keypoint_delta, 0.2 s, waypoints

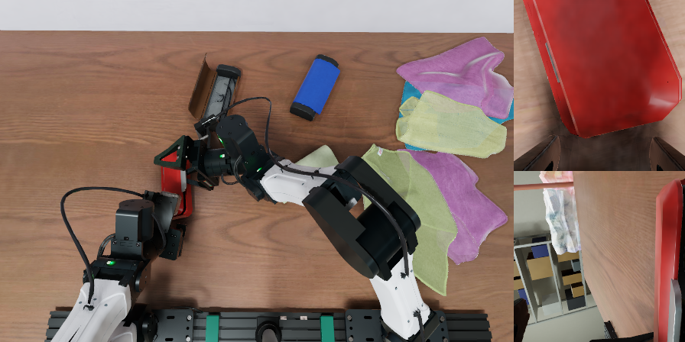R -172 700 260, -95 31 2, 31 95 -6, 91. L -185 774 149, 12 86 50, 97 0 -24, 58. Camera 796, 1 94 34, 100 -1 0

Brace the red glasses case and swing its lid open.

R506489499501489488493492498 L500500500496500501504500498
